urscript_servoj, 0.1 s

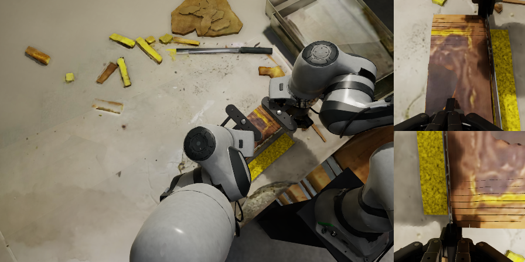R joints 64 -38 -88 -161 -63 130 -57, 304 -370 57, -12 -2 -99, 99 0 -12, 17. L joints -28 26 -25 -131 -33 172 69, 354 -184 61, 1 -42 -91, -100 -5 2, 0. Camera 233 58 943, 24 -19 -95, -61 -79 0
servoj([1.1202, -0.6695, -1.5426, -2.8124, -1.1025, 2.2737, -0.9944]) # right
rq_move(206) # right
servoj([-0.4924, 0.4453, -0.4422, -2.2842, -0.5753, 3.0027, 1.1997]) # left
rq_move(254) # left

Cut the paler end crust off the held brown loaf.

servoj([1.1056, -0.6764, -1.5323, -2.8162, -1.1004, 2.2691, -1.0029]) # right
rq_move(255) # right
servoj([-0.5150, 0.4675, -0.4272, -2.2611, -0.5583, 3.0141, 1.1928]) # left
rq_move(255) # left
